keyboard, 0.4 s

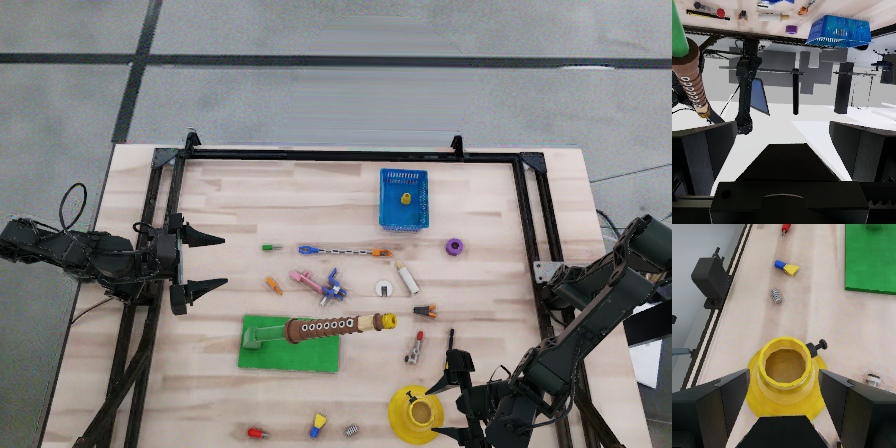R 183 955 52, -71 69 -10, -11 3 99, 57. L -220 849 311, 97 20 16, -18 7 98, 79. Camera 1045, 0 91 42, 100 0 0

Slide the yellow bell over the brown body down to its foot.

R> a7 f6 s1
